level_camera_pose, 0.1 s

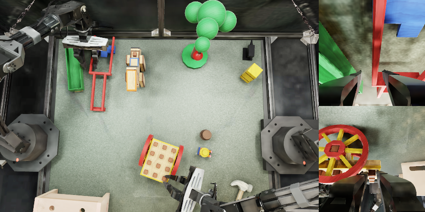R 21 760 -132, -66 71 24, -33 1 -94, 13. L -267 820 273, -3 84 -54, 100 0 -6, 29. Camera 861, 0 99 15, 100 0 0
R505690217434571524467501406013 L433705318497584446600500494029

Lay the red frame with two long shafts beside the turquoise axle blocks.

R505690217434571524467501406000 L433705318496584446600500494000
